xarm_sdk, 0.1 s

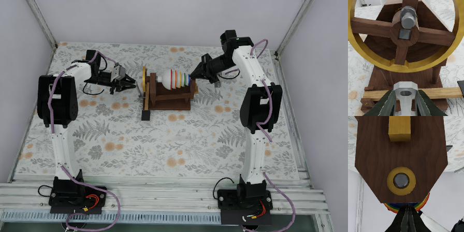R 438 -107 179, -1 79 -61, -100 -2 0, 0. L 440 135 113, 5 -95 -31, -100 -2 -9, 20. Camera -188 -18 956, 49 -2 -87, 1 -100 3
right.set_servo_cartesian([437.7, -107.4, 179.5, 179.9, 52.6, -89.2])
right.set_gripper_position(0)
left.set_servo_cartesian([439.6, 135.1, 113.2, -163.0, -71.1, -104.9])
left.set_gripper_position(184)

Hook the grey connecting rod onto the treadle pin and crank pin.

right.set_servo_cartesian([441.6, -100.4, 179.9, 180.4, 52.5, -89.1])
left.set_servo_cartesian([425.2, 131.1, 113.9, -165.9, -72.4, -102.2])
left.set_gripper_position(62)
